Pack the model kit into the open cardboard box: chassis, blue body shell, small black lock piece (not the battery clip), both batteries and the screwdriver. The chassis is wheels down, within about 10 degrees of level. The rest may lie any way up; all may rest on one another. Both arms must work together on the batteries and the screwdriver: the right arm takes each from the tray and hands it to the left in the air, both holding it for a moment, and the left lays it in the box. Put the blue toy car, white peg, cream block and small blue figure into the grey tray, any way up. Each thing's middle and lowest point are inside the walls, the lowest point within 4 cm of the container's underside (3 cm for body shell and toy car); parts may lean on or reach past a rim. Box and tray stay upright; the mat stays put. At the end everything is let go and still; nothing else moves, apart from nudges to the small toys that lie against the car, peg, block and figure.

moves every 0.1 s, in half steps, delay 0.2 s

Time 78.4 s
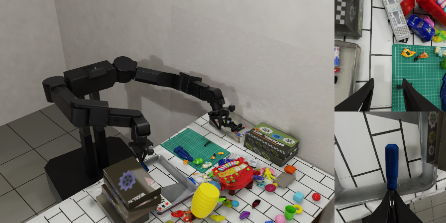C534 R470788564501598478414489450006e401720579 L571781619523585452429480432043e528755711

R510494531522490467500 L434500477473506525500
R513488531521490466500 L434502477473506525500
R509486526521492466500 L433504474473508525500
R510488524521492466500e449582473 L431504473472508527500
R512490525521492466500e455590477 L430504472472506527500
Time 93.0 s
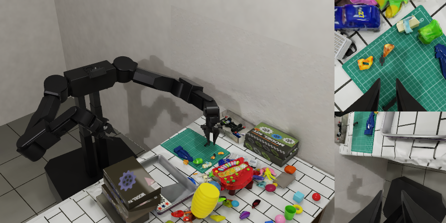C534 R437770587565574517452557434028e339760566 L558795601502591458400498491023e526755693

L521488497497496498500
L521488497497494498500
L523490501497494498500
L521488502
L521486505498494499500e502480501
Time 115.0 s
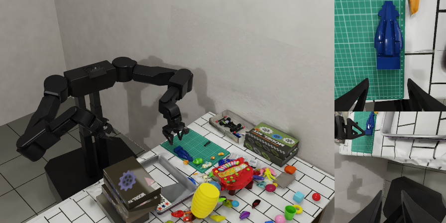C534 R437770587565574517452557434029e339760566 L512795607512598485425499434059e524737683

L511478491
L508480491
L508480491
L508480491
L507486493
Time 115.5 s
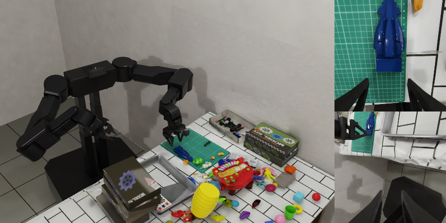C534 R437770587565574517452557434029e339760566 L512797607512598486425499434059e524736682

L502496497
hold
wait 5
L507524493
L512548486
L508554491
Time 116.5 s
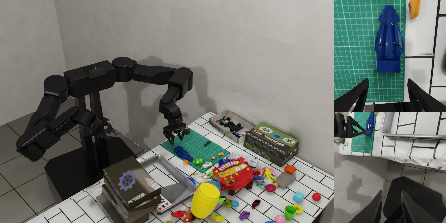C534 R437770587565574517452557434029e339760566 L513795606513598485425499434059e524734682

L502556501504500505500
L500534500
L502524501
L500516500
L497512501
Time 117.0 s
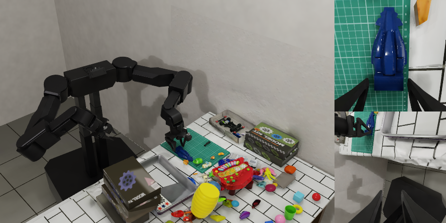C534 R437770587565574517452557434029e339760566 L516803603514598484424500434059e524739680

L496510502501498503495
L494510501501498503495
L494510501501500503490
L494508501501500503490
L499506502500500500490
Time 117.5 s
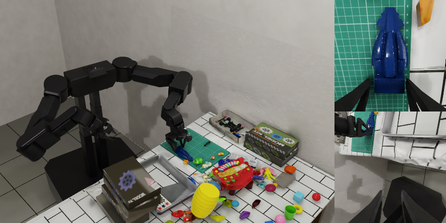C534 R437770587565574517452557434029e339760566 L516803603513598484425500434053e524740680

L500502500500500500490
L497502501500500500490
L497502501500500500495
L497502501500500500495
L497482501500500500495
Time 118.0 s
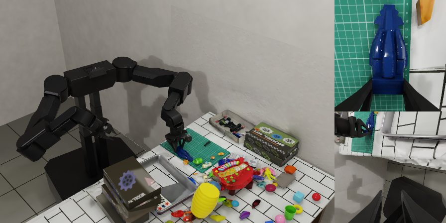C534 R437770587565574517452557434029e339760566 L516804603513598484425499434043e524740680

L497464501500502500505
L501438498
L505420496
L505440496
L502476501
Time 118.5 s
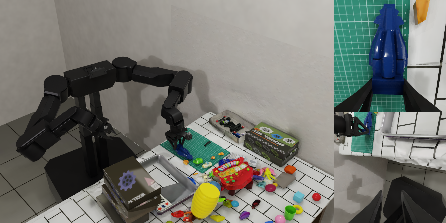C534 R437770587565574517452557434029e339760566 L515801603511598486425499434043e524739680

L500496507
L498498506
L498498503
hold
hold
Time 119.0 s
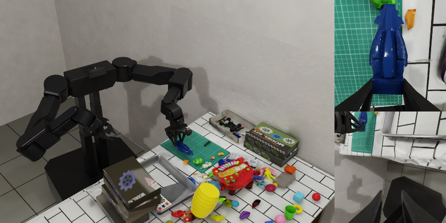C534 R437770587565574517452557434029e339760566 L515793602513598484424499435043e523734680

L502496501
L503496499
L503496499
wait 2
L524490518
L548482537500498500500
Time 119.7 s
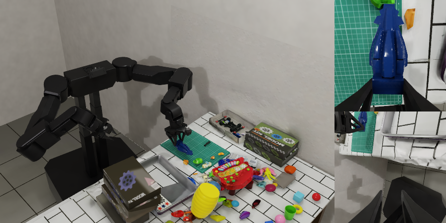C534 R437770587565574517452557434029e339760566 L515793602513598484424499435043e523734680

L549482535
L546492536
L547500538500498500500
L558498546e509484552
L547498534e504482537
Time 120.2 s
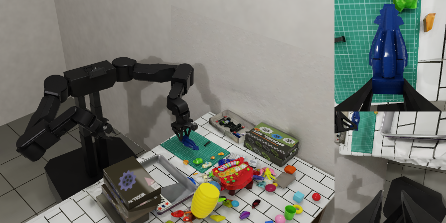C534 R437770587565574517452557434029e338760566 L523791609513598484424499435043e525731689

L547494531
L552500534
L571500548501494498500
L561498538501490498500
L555498532499492497500
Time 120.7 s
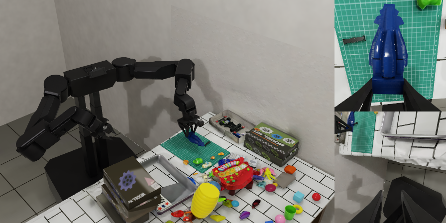C534 R437770587565574517452557434029e338760566 L533791618511598484423498436043e527729699

L556498535
L572500548499492497500
L560498540499488497500
L556498535500492500500
L558498536
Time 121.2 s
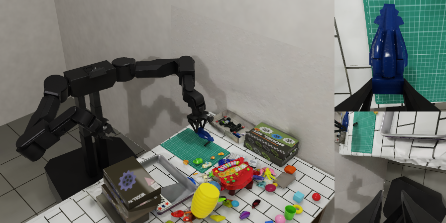C534 R437770587565574517452557434029e338760566 L545791627512598484425499434043e528729708

L574498547499492497500
L560498543499490497500
L554498538501492498500
L557498538e497490519
L573498549499492497500e496490524
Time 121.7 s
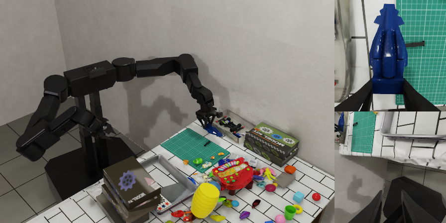C534 R437770587565574517452557434029e338760566 L556791635512598484426498433043e527730716

L559498544499488497500
L556500542499490497500
L555500539
L573500553500492500500
L558500546501490498500
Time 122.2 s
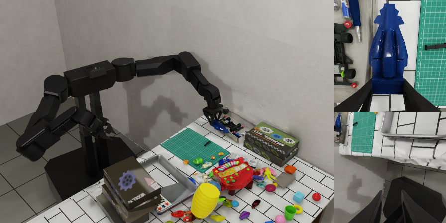C534 R437770587565574517452557434029e338760566 L565790642513598484426499433043e527728719

L557508545501490498500
L553512540
L560514547503492499500
L553514547503490499500
L533516534503492499500
